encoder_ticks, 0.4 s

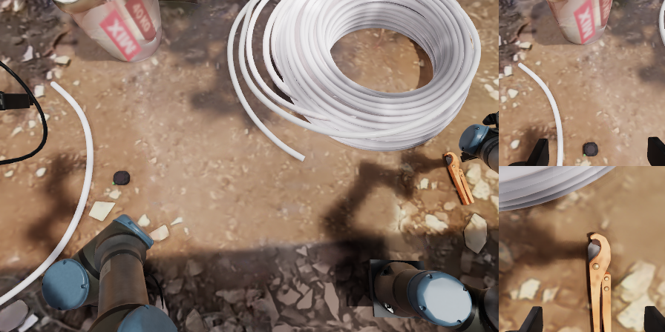R joints -109 -108 -121 -40 89 -30, 418 -731 163, 3 -3 -100, 19 -98 3, 87. L joints -45 -54 -109 -85 72 41, 374 507 582, 49 2 -87, 1 -100 -1, 87. Camera 83 -1 1155, 27 2 -96, 3 -100 -1
806,819,666,1591,3062,1702,87,1538,1438,804,1078,2869,2511,87

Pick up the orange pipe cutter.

770,767,655,1632,3071,1655,87,1538,1438,804,1078,2869,2511,87
